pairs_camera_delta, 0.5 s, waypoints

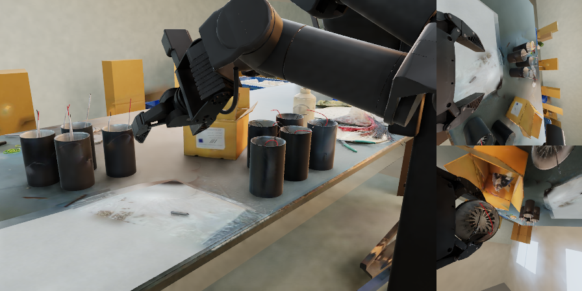R 58 -285 1168, -96 27 9, -28 -83 -49, 88. L -110 -18 733, -41 38 83, 86 -15 49, 108. Camera 415, 0 -95 -31

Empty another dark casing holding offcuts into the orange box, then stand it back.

R: position x=-88 y=-12 z=+29 rotation rx=+12.3 ry=-4.6 rz=+19.5 grip=-40
